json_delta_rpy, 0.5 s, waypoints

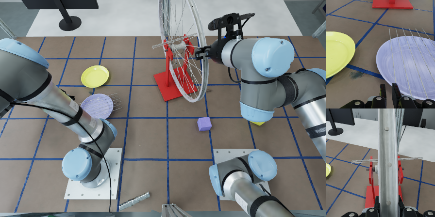R 358 -116 491, 72 26 -64, 35 -94 0, 24. L 395 559 83, 27 -76 -59, -94 -35 1, 13. Camera -114 24 942, 46 0 -89, 0 -100 0

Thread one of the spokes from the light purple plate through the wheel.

{"right": {"position": {"x": 0.2, "y": -0.3, "z": -0.8}, "rotation": {"roll": -0.1, "pitch": 0.2, "yaw": 0.1}, "grip": 0.00}, "left": {"position": {"x": -21.7, "y": 8.0, "z": -7.1}, "rotation": {"roll": -1.9, "pitch": -1.3, "yaw": -0.1}, "grip": 0.15}}
